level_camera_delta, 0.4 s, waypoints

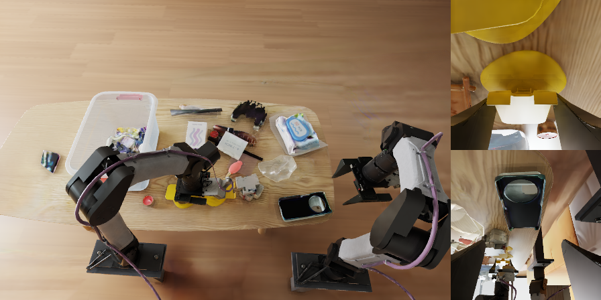R 355 724 321, -19 98 -5, 13 -2 -99, 86. L -141 841 355, -2 100 -1, -10 -1 -99, 61. Camera 865, 0 84 54, 100 0 0

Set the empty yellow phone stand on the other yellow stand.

R504495505501498498501 L500500500500500500483
